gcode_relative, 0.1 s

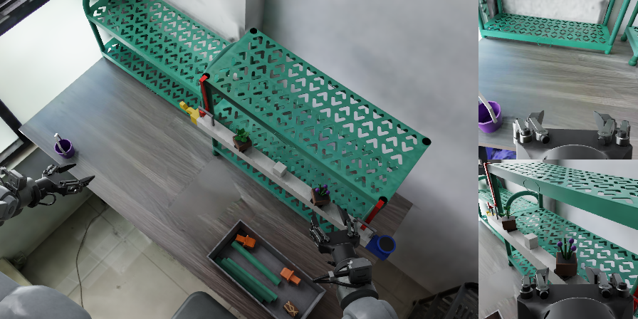R 550 7 329, 62 63 -46, 74 -67 7, 61. L 289 657 123, 79 0 -61, 8 -99 10, 79. Camera 155 -40 1320, 34 27 -90, 62 -79 0

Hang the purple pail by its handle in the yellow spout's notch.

T1 G91 G1 X0.0 Y0.0 Z0.0 A0.0 B0.0 C0.0 S61.1
T2 G91 G1 X-0.4 Y14.5 Z-5.7 A0.5 B0.7 C0.9 S80.1
